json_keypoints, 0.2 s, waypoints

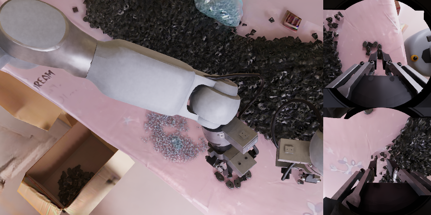R 591 -311 80, 24 -3 -97, 88 43 21, 29. L 474 -168 61, -8 -33 -94, -97 25 -1, 15. Camera 189 -161 953, 35 24 -91, 57 -82 0
{"right": {"points": [561.5, -306.9, 196.5, 569.0, -321.1, 75.0, 612.3, -300.2, 85.2]}, "left": {"points": [484.2, -127.5, 173.8, 457.5, -163.3, 61.0, 491.3, -172.1, 61.2]}}

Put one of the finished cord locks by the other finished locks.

{"right": {"points": [561.5, -306.9, 196.5, 568.6, -321.3, 74.9, 612.5, -300.0, 85.2]}, "left": {"points": [483.1, -115.1, 175.8, 463.3, -152.8, 63.2, 482.6, -157.9, 63.3]}}
